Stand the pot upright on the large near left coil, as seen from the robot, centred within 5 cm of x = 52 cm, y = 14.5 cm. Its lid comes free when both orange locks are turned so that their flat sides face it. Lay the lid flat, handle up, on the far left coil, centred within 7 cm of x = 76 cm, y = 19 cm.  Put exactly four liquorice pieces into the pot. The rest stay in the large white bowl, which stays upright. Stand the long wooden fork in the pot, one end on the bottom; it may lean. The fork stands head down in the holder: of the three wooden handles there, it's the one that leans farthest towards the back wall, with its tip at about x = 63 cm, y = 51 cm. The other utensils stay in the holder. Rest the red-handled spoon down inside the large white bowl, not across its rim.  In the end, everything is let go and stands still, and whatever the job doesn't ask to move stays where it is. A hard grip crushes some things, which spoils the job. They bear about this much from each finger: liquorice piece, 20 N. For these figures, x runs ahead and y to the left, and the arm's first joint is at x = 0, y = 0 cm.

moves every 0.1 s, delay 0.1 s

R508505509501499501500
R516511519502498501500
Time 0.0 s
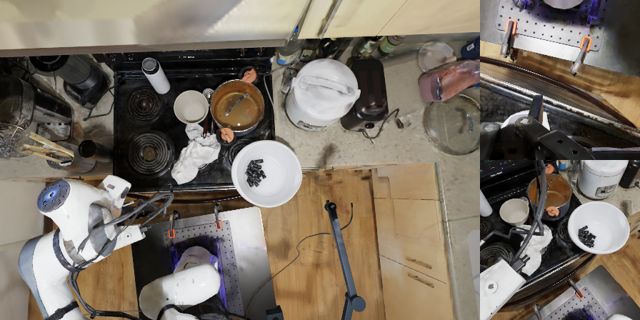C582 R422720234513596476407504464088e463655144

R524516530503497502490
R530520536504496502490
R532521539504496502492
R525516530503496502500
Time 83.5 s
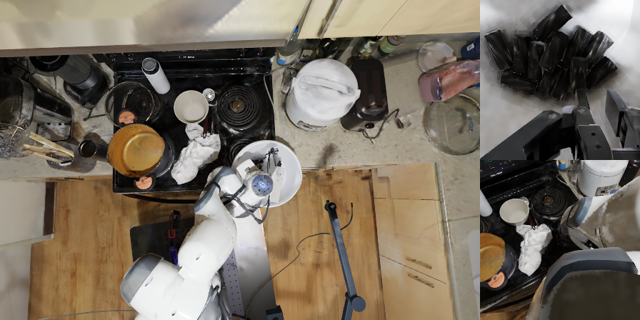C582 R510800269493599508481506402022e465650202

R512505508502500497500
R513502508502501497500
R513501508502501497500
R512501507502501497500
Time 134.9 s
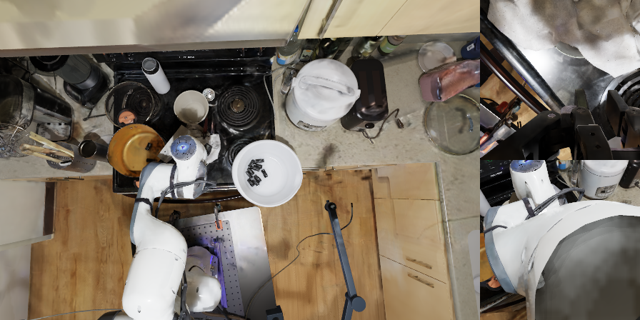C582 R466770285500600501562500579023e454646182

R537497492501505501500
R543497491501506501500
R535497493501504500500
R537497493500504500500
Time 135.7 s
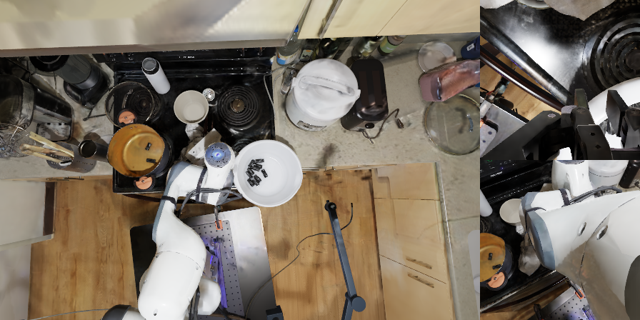C582 R488770281499600502573499568023e456646181

R541499499500505501500
R547500499500506501500
R538500500500504500500
R540501500499504500500
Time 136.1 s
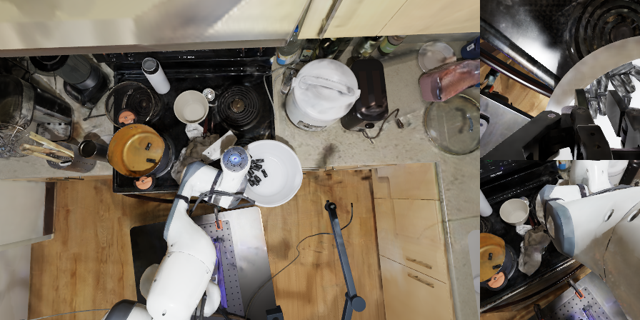C582 R499770279499600503578499562023e457646183

R542500500499505500500
R548500499499506501500
R540500499499504501500
R540506499499504501500
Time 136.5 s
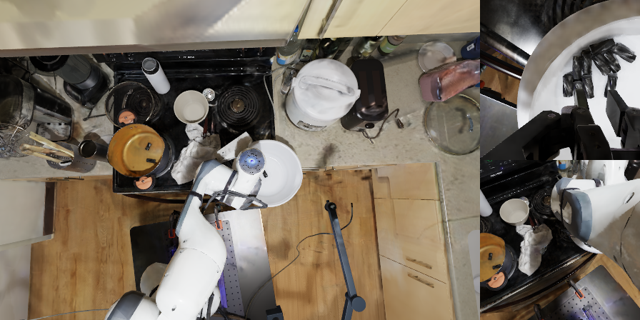C582 R511770278500600503583499556023e460647186

R540511500500505501500
R544515500500506501500
R537526501500504502500
R528536503501502502500
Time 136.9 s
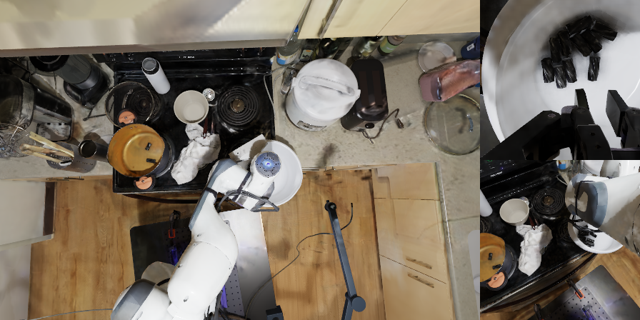C582 R522774276501600503587498550023e464648191

R519544506501501503500
R511534506
R506536506
R504535507
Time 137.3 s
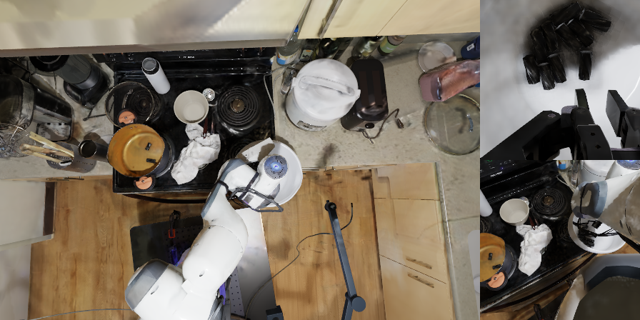C582 R526786276500600503588498548023e468650200

R503536507502499502500
R502534506502499502500
R501524505502499502500
R499520505502499503500
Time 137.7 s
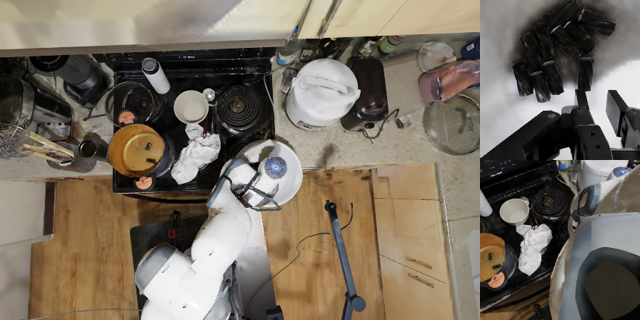C582 R527796277501600503588498548023e471653206

R498516505502499503500
R498515506502498502500
R498514506501498502500
R498513505501498502500
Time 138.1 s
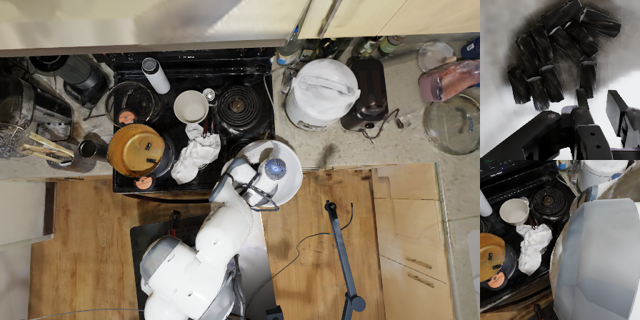C582 R527800277500600504588498548023e473655210

R498512505502499503500
R499511506502499503500
R499511506502499502500
R499509506
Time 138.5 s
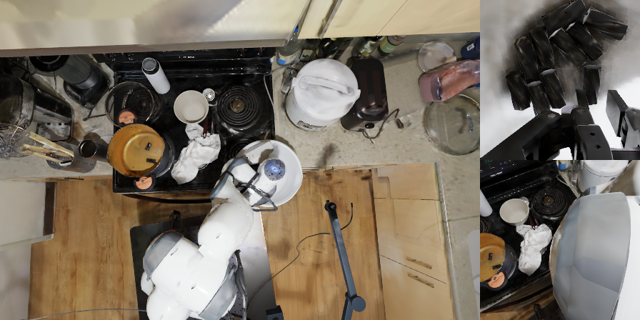C582 R527803277500600504588498548023e474656212

R499507506
R499504505501499503500
R499502505501499503500
R499501506501499503500
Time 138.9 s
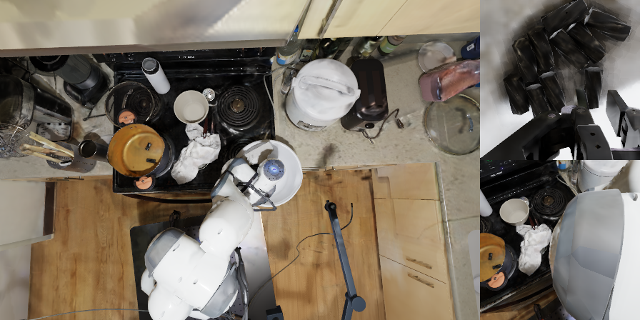C582 R527805277500600504588498548023e474657214

R500500506501499502500
R500501504
R500501502
hold
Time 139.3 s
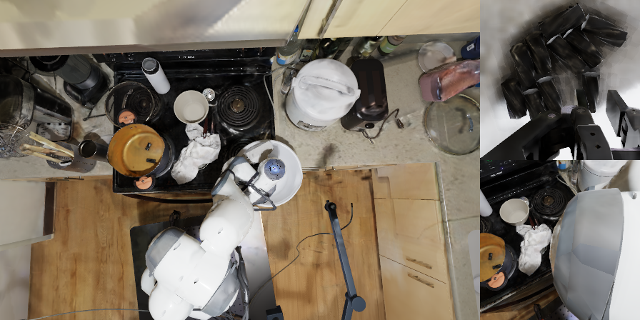C582 R527805278499600505588498548023e474657214

hold
hold
R498499499
R498499499
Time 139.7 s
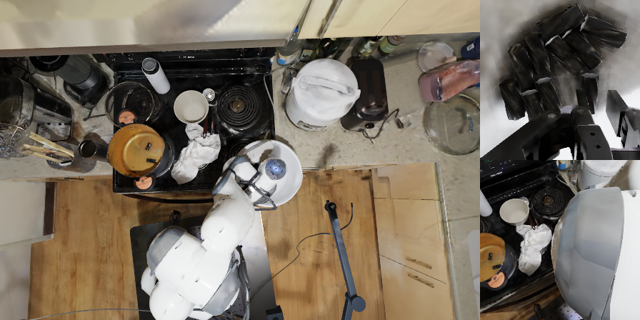C582 R527805278499600505587499548023e475657214

hold
hold
hold
R500505500501501500500
R501512500501502500500
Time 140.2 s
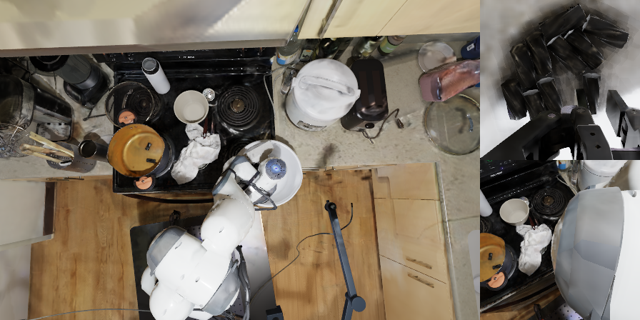C582 R527805278498600505588499548023e475657215

R501515500
R502517500
R504516502
R505515503
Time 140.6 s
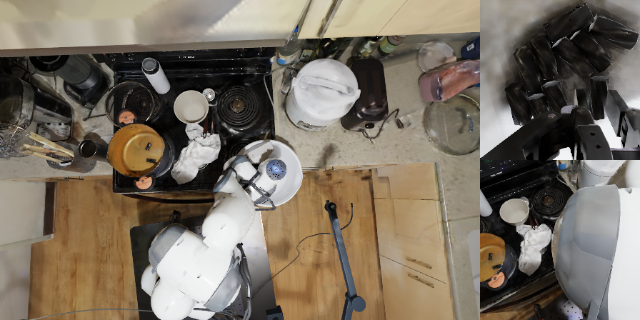C582 R525809278496600504588501547023e476658216

R506513504
R506513504
R505510503
R504509502
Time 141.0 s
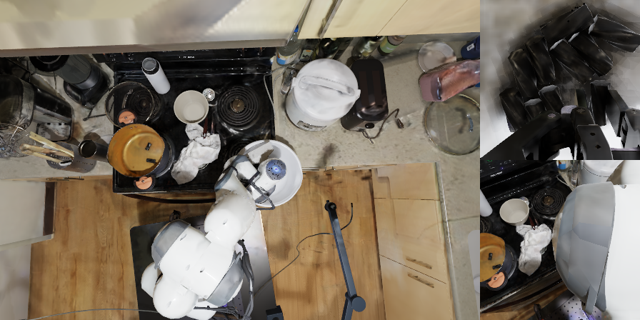C582 R526811278497600505588501547023e477660218

R503508501
R502508501
R502507501
R501506500
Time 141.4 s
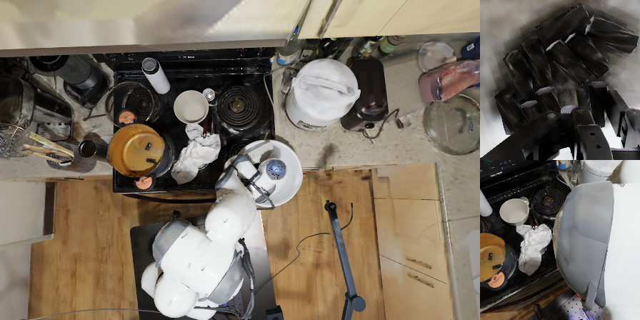C582 R526812278497600505588500547023e477660219

R502503500500501499493
R502499500500501499493
R502497501500501500495
R502496501
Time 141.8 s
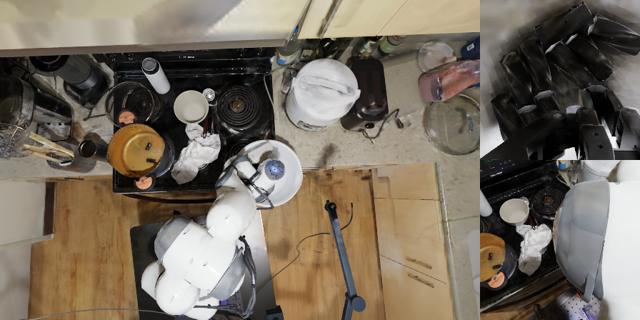C582 R526814278498600505588499547016e478661220

R501496500
R501497500
R500497499
R500498499
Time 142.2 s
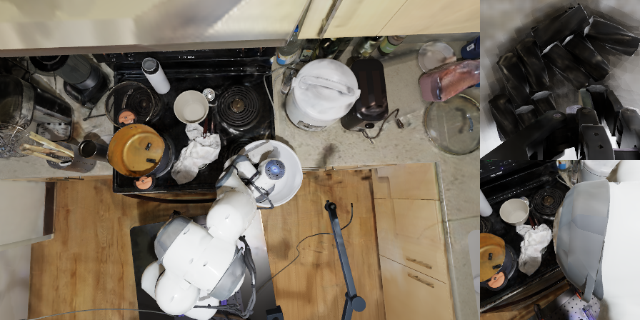C582 R527813279498600505588499547016e478661220

R499498499
R498498499
R498492499
R498486499
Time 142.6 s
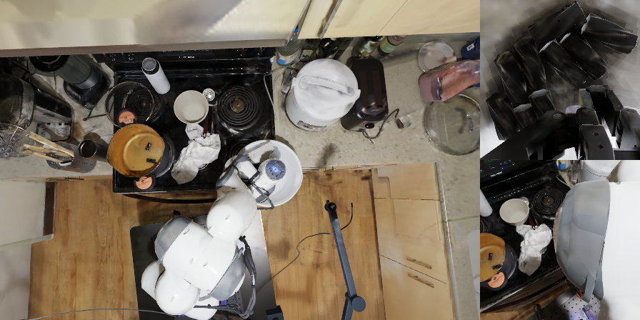C582 R527813279498600506589499546016e477661219

R498470497
R497457496
R496451495
R496450494
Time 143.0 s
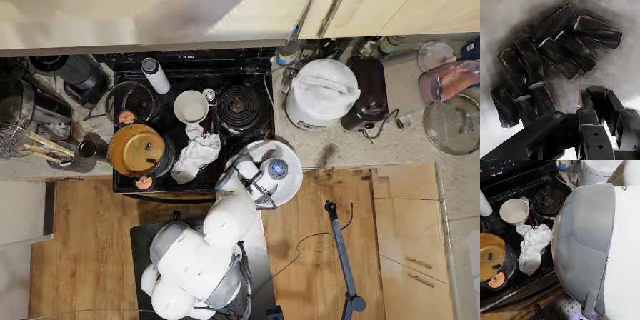C582 R528804279498600506589499545016e475658215

R495465492
R494481491
R494495491
R494502491
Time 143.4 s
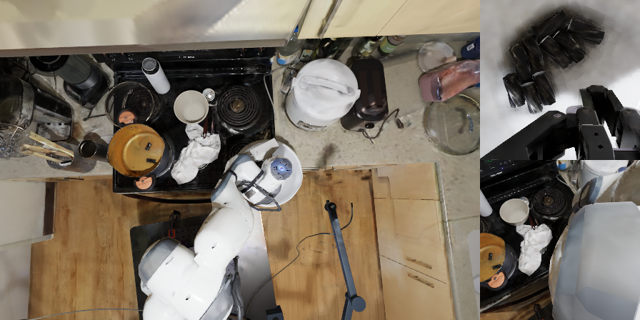C582 R528794279497600507589499545016e472654208

R495503493498498499500
R497502495
R499500498
R500498499
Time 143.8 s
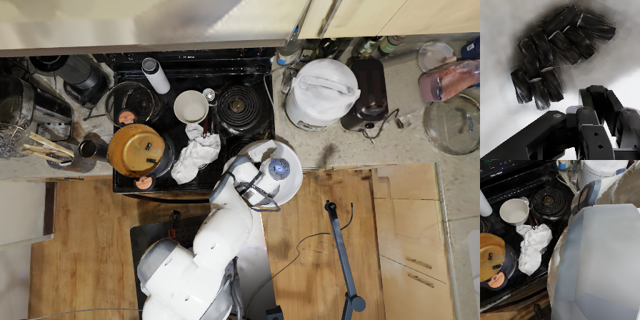C582 R527796277497600505589500546016e471653208

R501498500
R501498501
hold
hold
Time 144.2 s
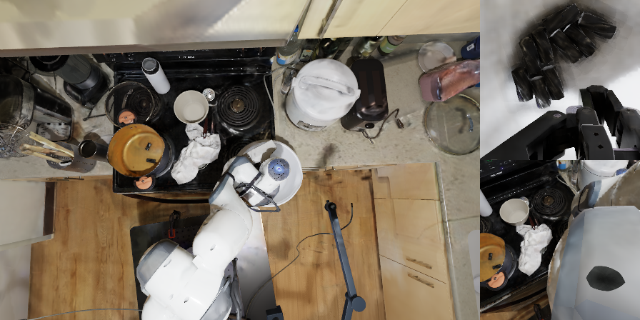C582 R527795277498600505589500547016e471653207

hold
hold
R501484500
R501467500499500499500
R495446501498499499500
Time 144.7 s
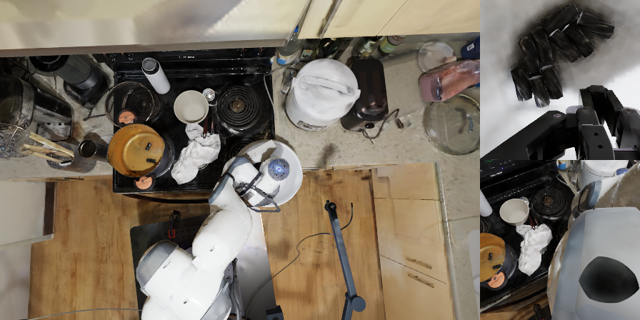C582 R528793278499600505588498547016e470652204

R487430501
R474438503498497501500
R464453504498495501500
R457469504498493501500
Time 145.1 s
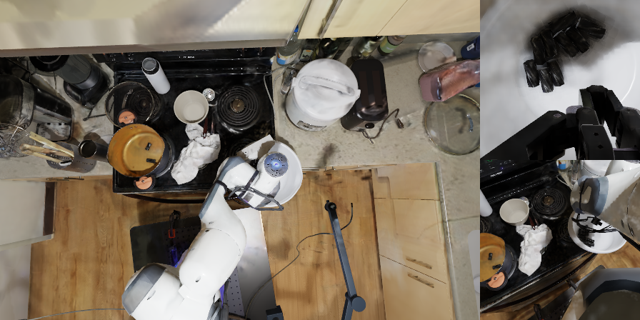C582 R522775279500600504587498549016e465649194

R466485501498494501500
R464493501498494501500
R461497501498493501500
R455497503498492500500
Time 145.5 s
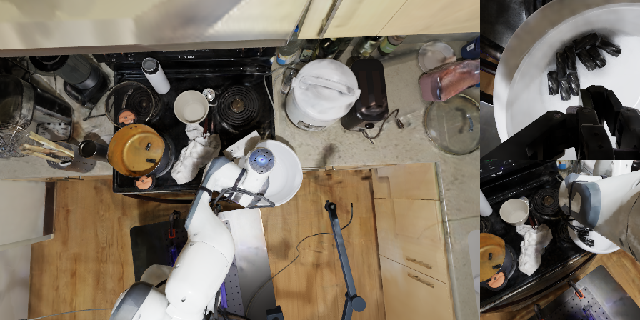C582 R511771281499600504583498555016e462647188

R463497502498494500500
R462496502498494500500
R461496502498493500500
R456496503498492500500
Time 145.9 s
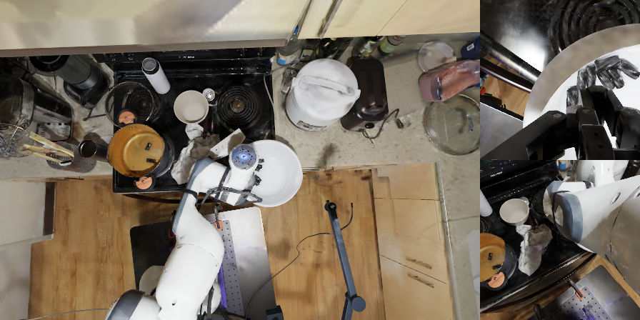C582 R499771282500600503579498561016e459647186

R464496502499494501500
R463496502499494501500
R461495502499493501500
R455495504498492501500
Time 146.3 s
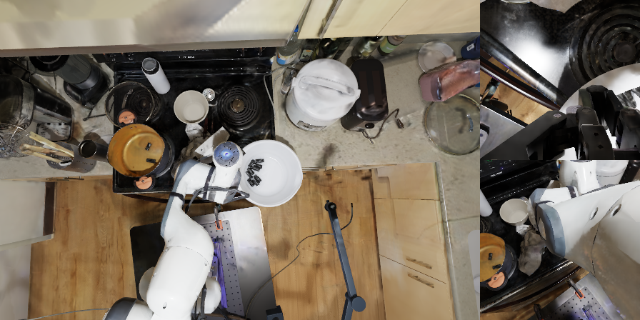C582 R488771284500600503574498567016e458646184

R463496503498494501500
R461496504498494501500
R459497504499494501500
R454496505499493501500
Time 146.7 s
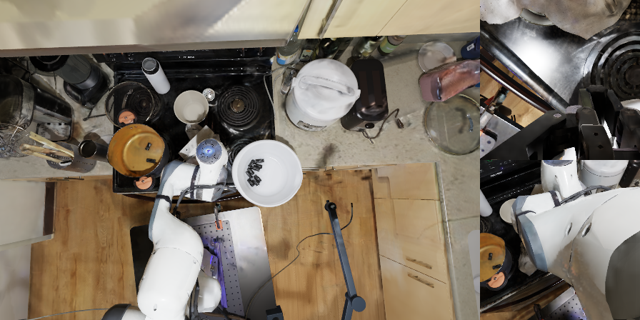C582 R477770286501600503569498573016e456646183

R462497503499495501500
R460496503499494502500
R458497504498494502500
R452496505498493502500
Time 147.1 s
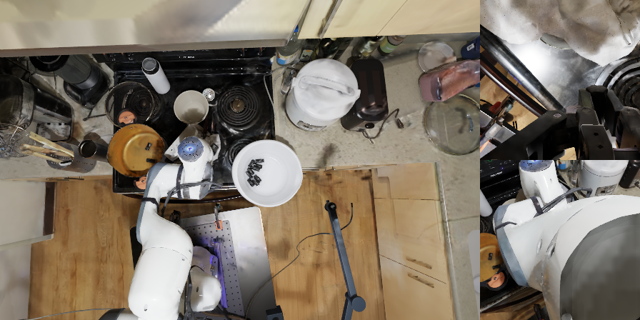C582 R466770287501600503563497578016e454646182

R460497504498495503500
R459496505498495503500
R457496506498494503500
R451495508498493502500
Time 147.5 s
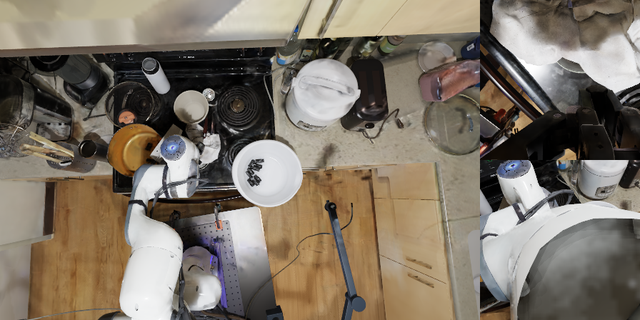C582 R454770288501600503557497582016e453646182

R459496508498495502500
R458496509497495503500
R456497510497494503500
R450498511496493503500
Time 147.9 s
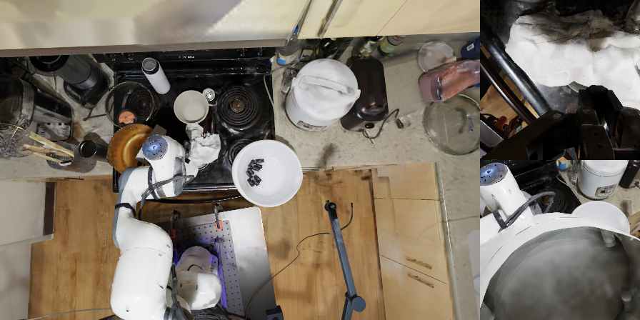C582 R443768289502600504551495586016e452646183

R458500510496495503500
R456501511496494503500
R454501512496494503500
R448501512496493502500
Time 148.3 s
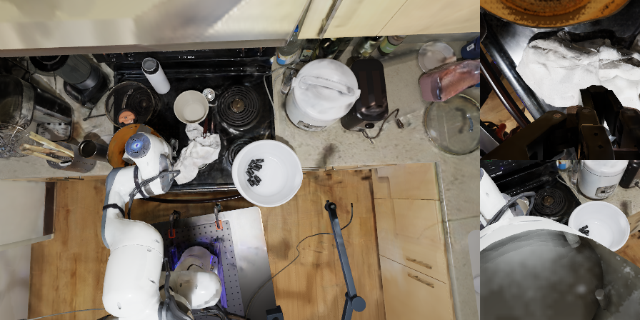C582 R432768291502600505544495590016e450646185

R456501511495495502500
R455501511495494502500
R454501512495494502500
R449501513496493502500
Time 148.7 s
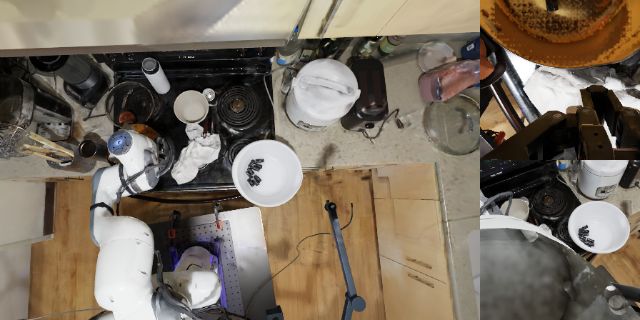C582 R420767292502600504538496593016e449647189

R457502511496494502500
R456502510496494502500
R455502511496493501500
R449501512496492501500
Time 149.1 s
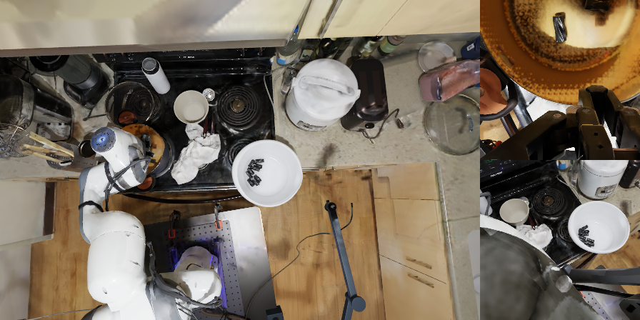C582 R408767294500600504531496595016e447648193

R458502511496494500500
R457505511496494500500
R456507512496493500500
R451509513495492500500
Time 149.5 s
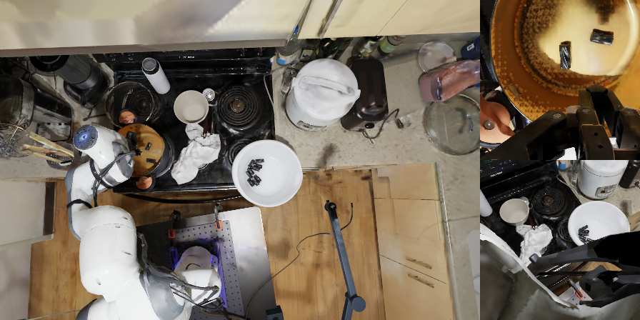C582 R396766296500600504524496597016e445649198

R460508512495494500500
R466520511496496500500
R472532510496496500500
R472543510496496500500
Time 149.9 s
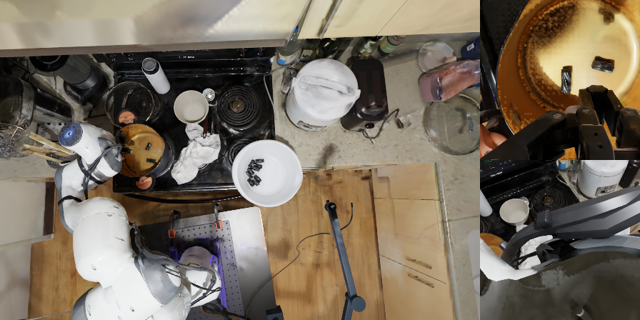C582 R387770297501600502518498598016e442651205

R476550510497498501500
R480554511
R486555510
R490542510
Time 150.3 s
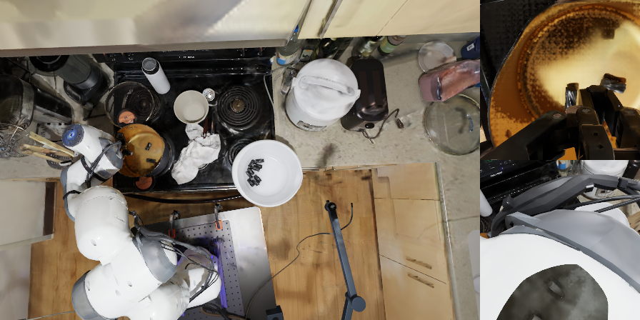C582 R383783297502600501516499599016e439655213

R492542510
R492542509
R492542508
R492541507
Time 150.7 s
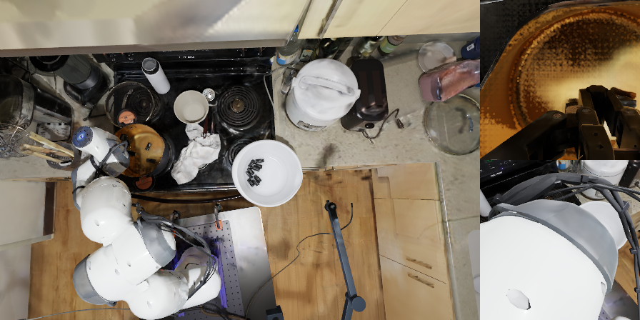C582 R383794297502600500516500599016e437659220

R492531507
R493526507
R493522508
R493521508
